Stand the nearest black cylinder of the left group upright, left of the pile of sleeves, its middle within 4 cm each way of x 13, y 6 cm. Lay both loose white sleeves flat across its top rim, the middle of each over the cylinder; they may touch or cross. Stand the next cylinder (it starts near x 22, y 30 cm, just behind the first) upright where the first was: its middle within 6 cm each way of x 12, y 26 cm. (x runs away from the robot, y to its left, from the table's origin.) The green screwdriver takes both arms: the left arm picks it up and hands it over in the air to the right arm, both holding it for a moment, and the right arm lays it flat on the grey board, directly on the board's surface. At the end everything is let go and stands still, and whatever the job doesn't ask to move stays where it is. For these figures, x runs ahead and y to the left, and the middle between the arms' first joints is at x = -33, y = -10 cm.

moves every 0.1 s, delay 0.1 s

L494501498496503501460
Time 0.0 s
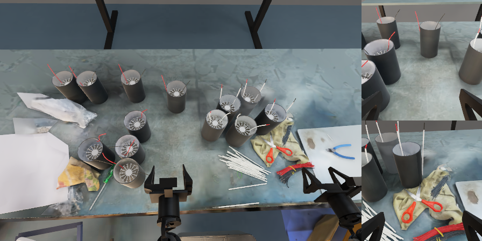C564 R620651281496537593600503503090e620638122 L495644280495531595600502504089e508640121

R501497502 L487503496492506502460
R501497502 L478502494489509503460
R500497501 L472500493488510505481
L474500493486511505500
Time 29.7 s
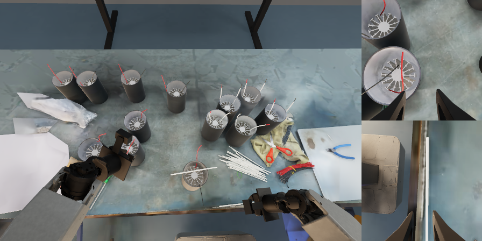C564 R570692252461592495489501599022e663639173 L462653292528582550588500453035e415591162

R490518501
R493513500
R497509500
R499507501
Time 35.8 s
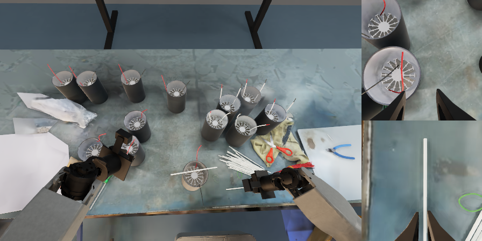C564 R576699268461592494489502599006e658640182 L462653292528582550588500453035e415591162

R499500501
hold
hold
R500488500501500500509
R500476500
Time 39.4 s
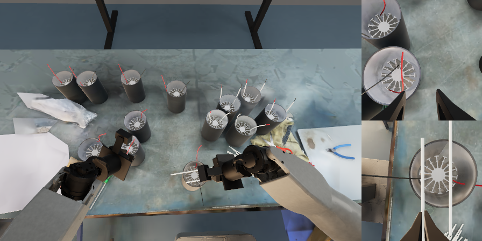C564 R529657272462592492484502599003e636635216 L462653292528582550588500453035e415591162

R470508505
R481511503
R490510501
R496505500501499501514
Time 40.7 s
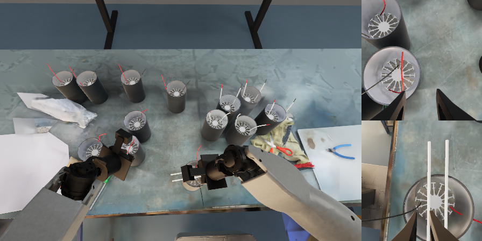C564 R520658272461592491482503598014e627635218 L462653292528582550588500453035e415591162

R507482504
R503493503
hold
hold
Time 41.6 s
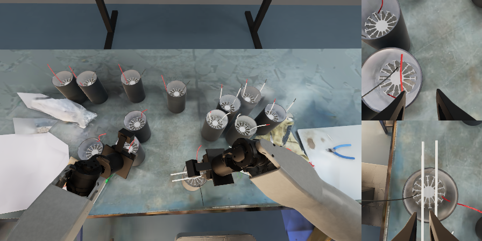C564 R522651274461592492483501599014e629633222 L463658294527582550588500452035e417594164

L507519517e508511516
L504514514
L500509512
L501511508
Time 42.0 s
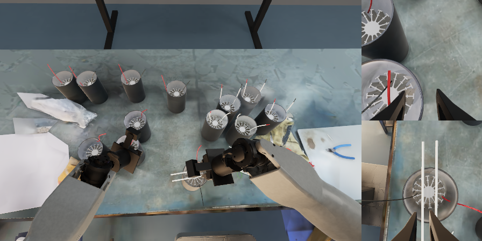C564 R522651274461592492483501599014e629633222 L465666299528582550588499453035e420600170

L503508503500500499464
L501504501500500500464e499498503
L500502500500500500478e498496502
L501503498499501500489
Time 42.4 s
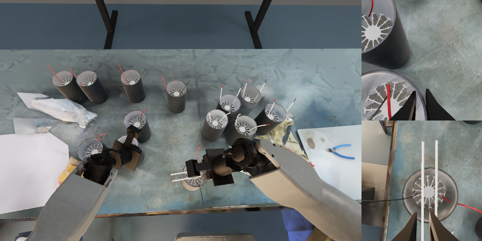C564 R522651274461592492483501599014e629633222 L465668301528581551588500453011e422601171

L500502498500500500489
L500503498500500500489
L501492499
L501482499
L500475499
L499468502
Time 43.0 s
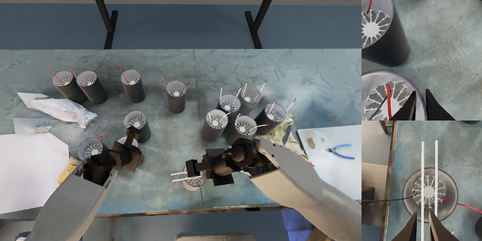C564 R522651274461592492483501599014e629633222 L466667299528583549588499453011e420599171

L498472508e491483504
L498479510504500500490e493488505
L497486509503500501490
L500487509503500500490
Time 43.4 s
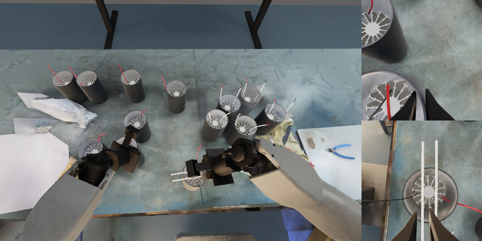C564 R522651274461592492483501599014e629633222 L465663298528583548588498453011e418595171

L500487509503500500490
L500487509503500500490
L500489508503500500490
L499492505
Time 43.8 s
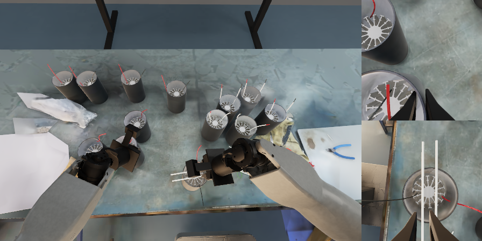C564 R522651274461592492483501599014e629633222 L466661299528583549588498452011e418595171

L499496503
hold
hold
hold
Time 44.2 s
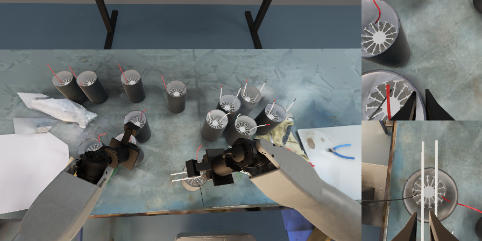C564 R522651274461592492483501599014e629633222 L465660300528582550588499452011e417594171

hold
L506501489
L512501478
L517503468
L518506464
L517507464e489479486
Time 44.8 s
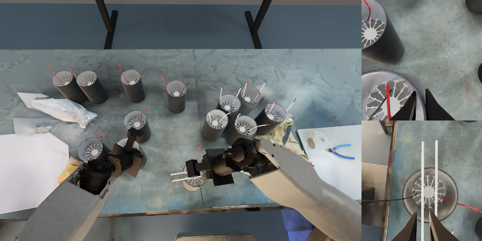C564 R522651274461592492483501599014e629633222 L470658293528581551588499453011e416592167

L516505466e488476489
L514502467
L514502468
L514508470
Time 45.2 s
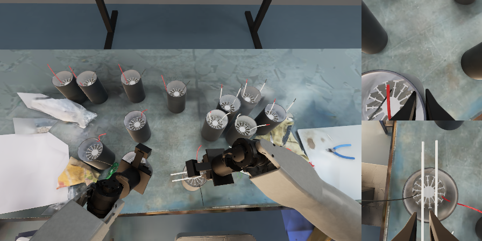C564 R522651274461592492483501599014e629633222 L476659282527582551588499453011e412585162

L515515469
L509518480
L503517490
L500513498
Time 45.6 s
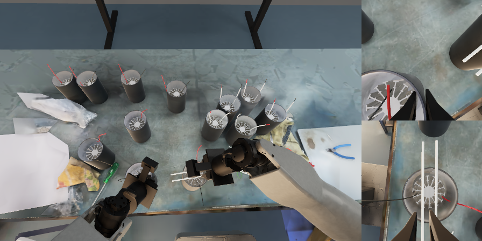C564 R522651274461592492483501599014e629633222 L481663273528582550588498453011e412583159

L499510501
L500509500
L501509499
L500509499
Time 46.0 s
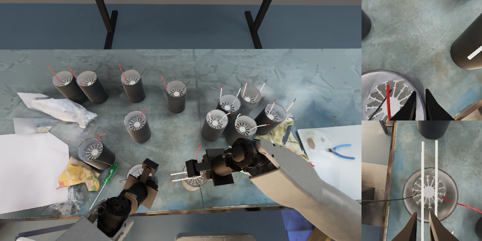C564 R522651274461592492483501599014e629633222 L481666273528582550588498453011e413585158

L500509500e501502502
L500507500501500500526
L501504501501500500526
L499506498500500500521
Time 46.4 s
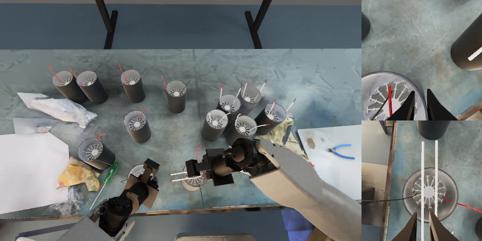C564 R522651274461592492483501599014e629633222 L482666274529581551588499453023e413586159

L498509493
L498511492
L499511492497500501500
L499508494
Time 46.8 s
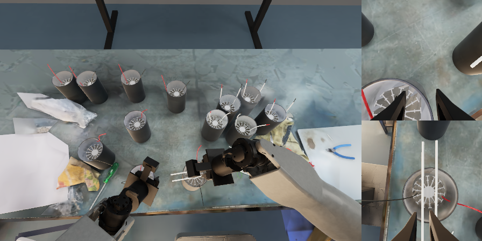C564 R522651274461592492483501599014e630633222 L481666275528580553588500453034e413585159

R510496499502500503531 L499491492
R520492499504501505531 L497475490
R519495498503501504519 L496476493
R522496497503500503500 L488481495
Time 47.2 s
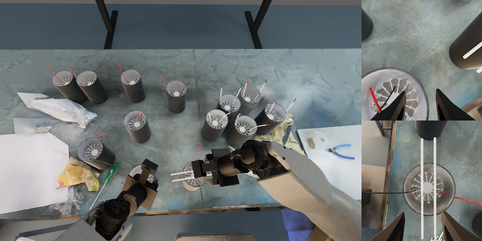C564 R527649275457590496484497599044e633634219 L481662272528581551588499453034e411580159

R513497497502499503500 L491489495
R518492496503500505500 L486492491499500500500
R512495498502500503500 L489489495
R510499497 L492492495
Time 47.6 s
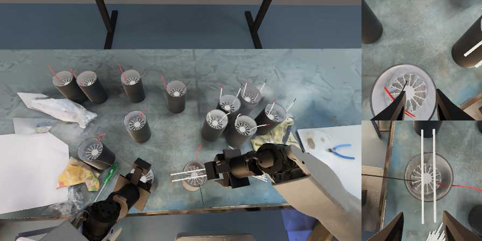C564 R534646274452588500485491599045e639636214 L476656271528581552588499453034e406566161

R514497497502499503500 L486498496500499500500
R511494499502499504500 L486500498
R520492497503500504500 L478504495500499500500
R514498497 L480502498
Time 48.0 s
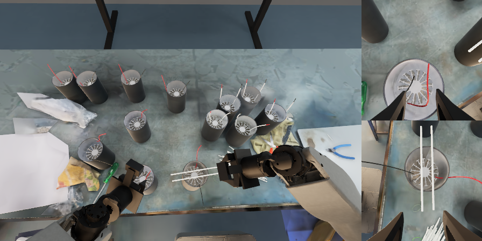C564 R537644275449586502485488598045e643637210 L472654271528579554589499454034e404554165

R520494496503500504500 L472503497501499500500
R525491497505500506500 L467503498502498499500
R532487497506501508500 L460508496501498499500
R534492494505500506500 L460508501502498500500
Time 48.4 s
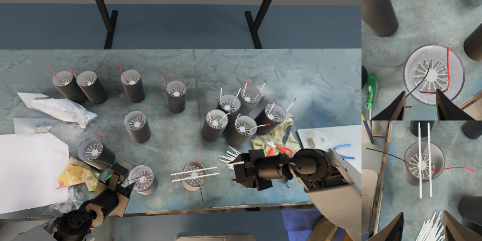C564 R545640275443582508486482597045e650637204 L461656268529578556589499455034e404541170

R532492493504500506500 L464511502503497499500
R531490494505500507500 L467515501503497498500
R531489495505500507500 L468521499502498499500
R531491493505500506500 L470524499503498499500
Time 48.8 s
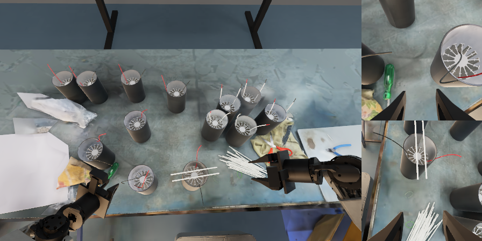C564 R559635275435575514490473596045e659637193 L447661269528575559591500458034e404539170

R530490494505500507500 L473527497502498498500
R530490494505500507500 L474528496502497498500
R518496495502500504500 L484518497
R515496495502499503500 L487515498
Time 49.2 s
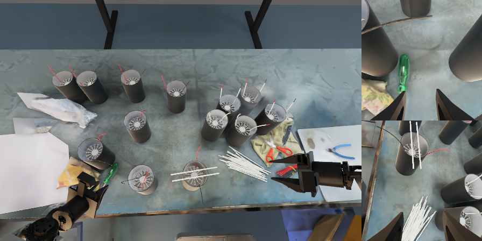C564 R571631274429568520493466594045e666636182 L436670268527573563592500460034e404547166

R515493496503499504500 L487514499501500499500
R518491499504500504500 L483514501
R511498496 L490512499
R508498496501500502500 L493509499501499499500
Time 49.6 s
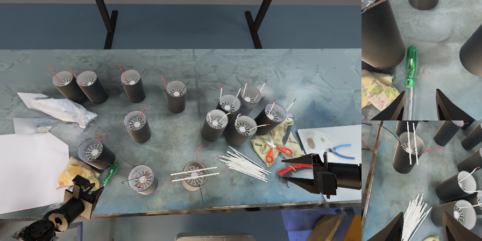C564 R577628274426563522495462592045e669635177 L431676267527572564592500461034e404553163

R508495498502500503500 L493507500
R508495499502500503500 L492507501
R506498498 L494506501
R506497498501500501500 L495505501501499499500
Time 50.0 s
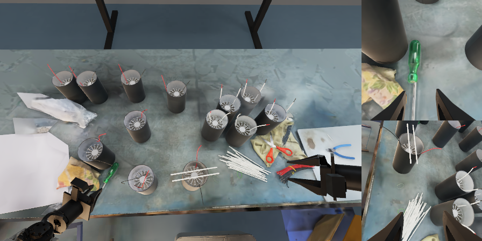C564 R580627273424561523496460592045e670635174 L428679266527572564592499461034e405557161

R507496499502500502500 L495504502
R506496499 L495504502
R504498498 L496502502
R502498499 L498500502
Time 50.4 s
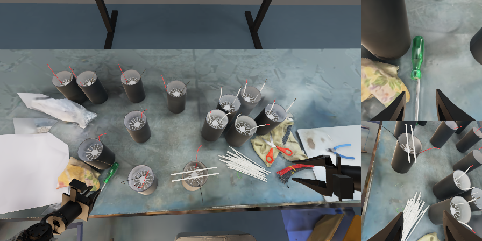C564 R582626273423559524497459591045e671634172 L426682266527571564592499462034e405560160

L499499503
L500499503
L501498502
L500498502
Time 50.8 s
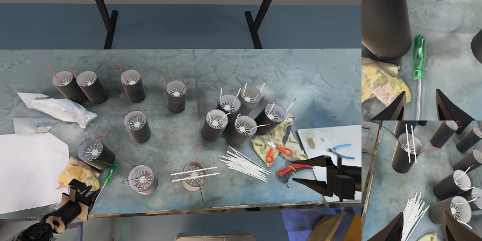C564 R582626273423559524497459591045e672634171 L426682266527571565592499462034e405561160

hold
hold
L502506508501501500500
L504514515501502500500
L506520520501502499500
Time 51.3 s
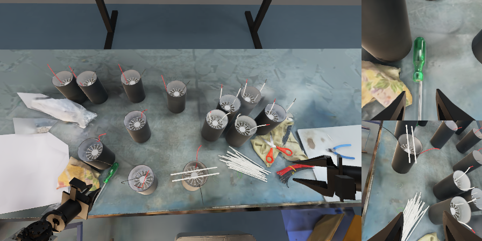C564 R583626273423559524497459591045e672634171 L426682268528571565592500460034e406564159

L509523521
L508523521501501499500
L508523521
L506519515
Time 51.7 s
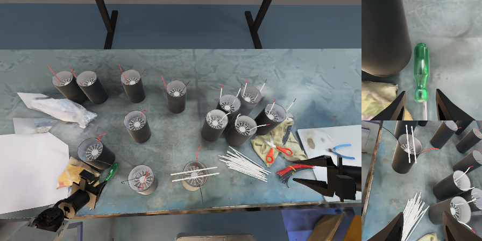C564 R583626273423559524497459591045e672634171 L428692277531570565590500457034e412584157

L504515509
L503511503
L499511500
L500506500499500500465
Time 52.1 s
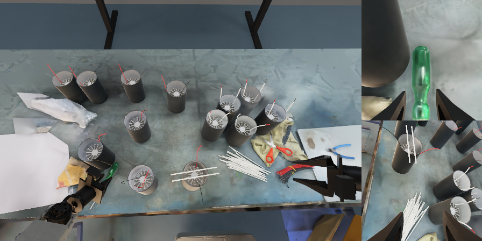C564 R583626273423559524497459591045e672634171 L430696279531569565590500457034e415591158

L500502500499500500465
L500502499499500500479
L499502499500500501480
L500502498500500501480
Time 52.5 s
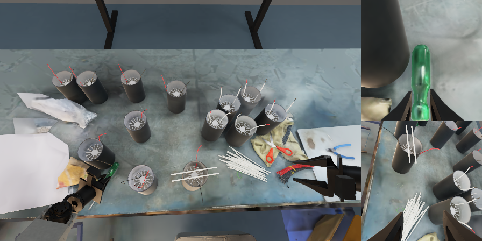C564 R583626273423559524497459591045e672634171 L430697279532569565590499457021e415591158

L499490497
L498478496
L497469494
L494465498
L496479498
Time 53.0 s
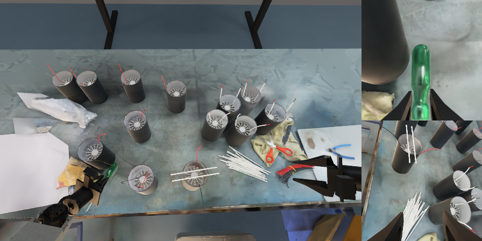C564 R583626273423559524497459591045e672634171 L429690278531570564590500457021e412584158

L500493498
L502501498
L503502497
L502500499
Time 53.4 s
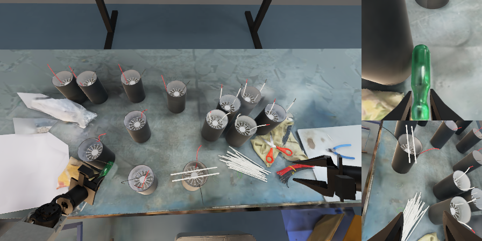C564 R583626273423559524497459591045e672634171 L428685278530570564590501457021e410579158

hold
hold
hold
hold
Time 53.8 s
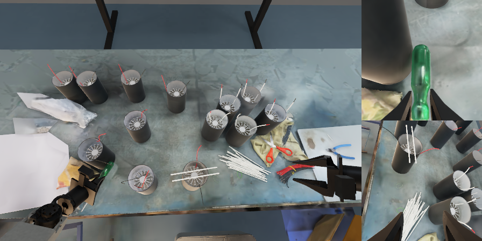C564 R583626273423559524497459591045e672634171 L428686278530570564590500457021e410578158

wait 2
L503487492501503500490
L505475486502506501490
L501479487501506502490
L496478491502506503490
L502475491503506502490
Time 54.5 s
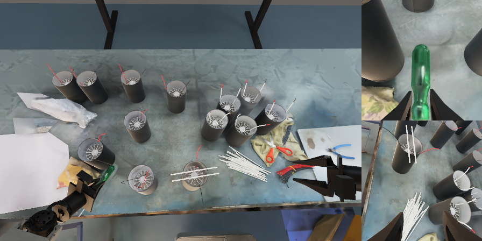C564 R583626273423559524497459591045e672634171 L430679273534569564587501452021e406566159

L505477484501507502490
L502477486501507503490
L500482491501505503490
L502481490501505503490
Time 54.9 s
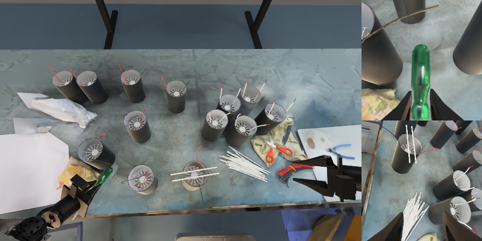C564 R583626273423559524497459591045e672634171 L432670269538567563583505445021e404550165

L504476488502506502490
L507472483502508502490
L504470489502507503490
L513466491503509503490
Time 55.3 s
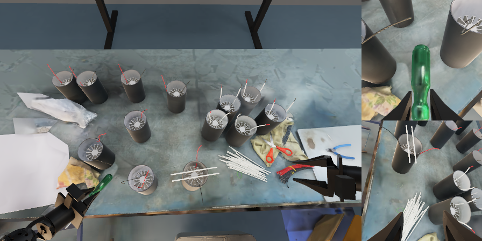C564 R583626273423559524497459591045e672634171 L435662262542567561579507439021e404533172

L524461492505512503490
L531468495505512503490
L533478499504510503490
L535488502503508502490
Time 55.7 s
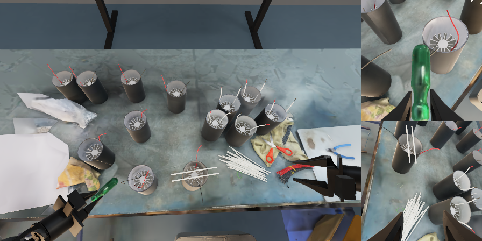C564 R583626273423559524497459591045e672634171 L444650259547566559570513430021e407519177

L537493502503508502490
L536494505503507502490
L536496504502507502490
L537497503502507502490
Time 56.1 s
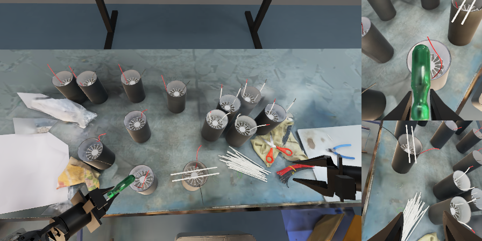C564 R583626273423559524497459591045e672634171 L458646262551564557562518424021e407519177

L536498502502506501490
L537498502502506501490
L537498502502507502490
L537498503503507501490
